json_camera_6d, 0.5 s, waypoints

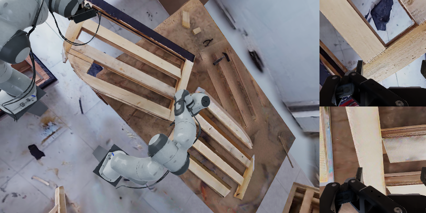R 180 -74 1418, -28 -13 95, -82 -49 -31, 88. L -494 -557 1157, -24 4 97, -85 47 -23, 88. Camera 1405, 43 -11 -90
{"right": {"position": [0.180, -0.074, 1.418], "rotation": [-0.501, 0.865, -0.031, -0.818, -0.486, -0.307], "gripper": 0.088}, "left": {"position": [-0.494, -0.557, 1.157], "rotation": [0.461, 0.884, 0.076, -0.854, 0.465, -0.234], "gripper": 0.088}}

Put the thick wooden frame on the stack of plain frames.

{"right": {"position": [0.207, -0.160, 1.559], "rotation": [-0.382, 0.919, -0.098, -0.852, -0.391, -0.349], "gripper": 0.088}, "left": {"position": [-0.481, -0.596, 1.283], "rotation": [0.885, 0.464, 0.037, -0.442, 0.862, -0.246], "gripper": 0.088}}
